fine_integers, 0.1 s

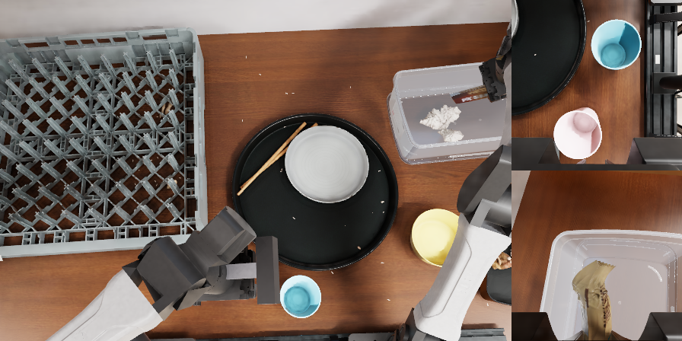R 512 -478 116, 26 -49 -83, -96 -19 -19, 26. L 128 95 158, 5 -32 -95, -100 0 -5, 20. Camera 37 17 902, 36 1 -93, -3 -100 -2
51179,-47775,11623,21362,-18488,8002,2553,12807,9499,15760,20607,-20692,3926,2027

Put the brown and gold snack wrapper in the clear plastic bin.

51935,-49019,6847,20973,-18818,8065,0,12811,9490,15764,20613,-20666,3922,2001
